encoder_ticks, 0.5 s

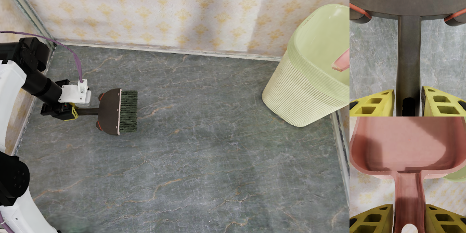R joints -17 100 117 -45 -28 114, 485 -369 398, 88 22 -41, -46 53 -71, 24. L joints 14 122 117 -89 14 94, 391 329 130, -5 -26 -97, -99 -14 8, 23. Camera 142 -1 757, 39 4 -92, 9 -100 0
1850,3189,3382,1540,1730,3347,24,2207,3441,3382,1032,2211,3114,23

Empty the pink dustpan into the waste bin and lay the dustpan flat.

1848,3179,3385,1594,1767,3367,0,2207,3441,3382,1032,2211,3114,0
